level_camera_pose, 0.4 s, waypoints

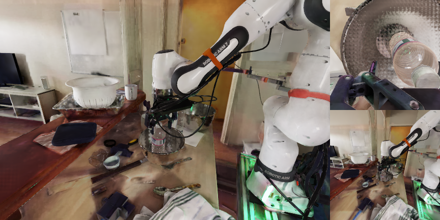R -4 363 630, -1 100 9, -85 4 -52, 88. Camera 522, 1 38 92, 100 -4 0
R499591407499600509415504448088

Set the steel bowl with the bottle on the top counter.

R502572407499600509415504448088
